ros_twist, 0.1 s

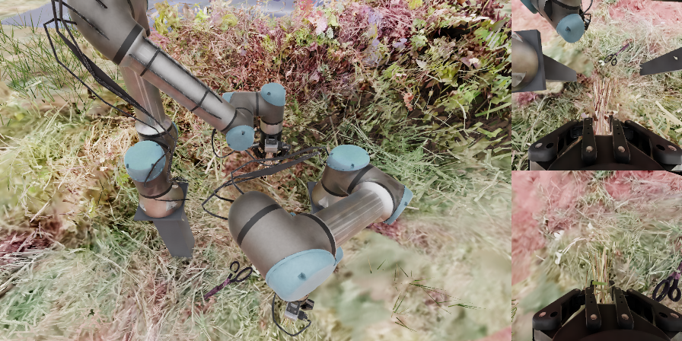R -277 -164 389, 0 0 -100, 41 91 0, 34. L 144 -84 724, 3 -1 -100, 9 100 -1, 33. Camera -554 -6 1437, 68 -3 -74, -2 -100 1

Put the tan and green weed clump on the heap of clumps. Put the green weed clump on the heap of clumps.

right_twist: {linear: {x: 0.000, y: 0.000, z: 0.000}, angular: {x: 0.00, y: 0.00, z: 0.00}}
right_gripper: {position: 0.000}
left_twist: {linear: {x: -0.032, y: -0.072, z: -0.255}, angular: {x: -0.01, y: -0.04, z: 0.00}}
left_gripper: {position: 0.000}
